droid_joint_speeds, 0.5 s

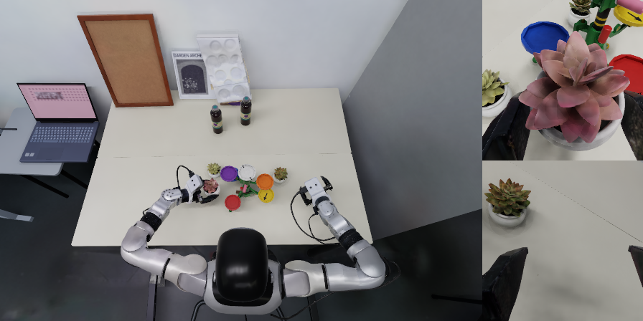R joints -32 -102 42 -24 76 14 -11, 338 -251 142, 83 12 -54, 37 -85 38, 82. L joints -60 86 -73 -3 -77 -2 -40, 311 128 126, 39 -82 -41, -88 -47 10, 61. Camera -9 14 1030, 44 1 -90, 3 -100 1

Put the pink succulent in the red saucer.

[0.00, 0.00, 0.00, 0.00, 0.00, 0.00, 0.00, 0.00, -0.15, 0.05, 0.04, -0.42, 0.09, 0.21, 0.12, 0.75]
